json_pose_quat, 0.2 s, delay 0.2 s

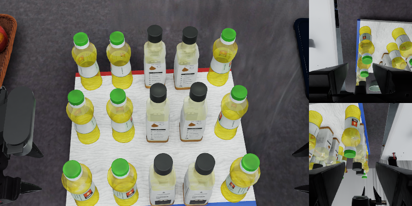R 185 -213 249, 9 65 -76, -99 12 -1, 50. L 182 177 249, 4 -43 -90, 99 11 -1, 49. Camera -2 2 760, 51 0 -86, 1 -100 0
{"right": {"position": [0.185, -0.213, 0.249], "rotation": [0.265, -0.625, 0.698, 0.227], "gripper": 0.050}, "left": {"position": [0.182, 0.177, 0.249], "rotation": [0.164, 0.649, 0.728, -0.150], "gripper": 0.049}}

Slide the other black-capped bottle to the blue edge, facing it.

{"left": {"position": [0.181, 0.195, 0.248], "rotation": [0.165, 0.617, 0.758, -0.132], "gripper": 0.050}}
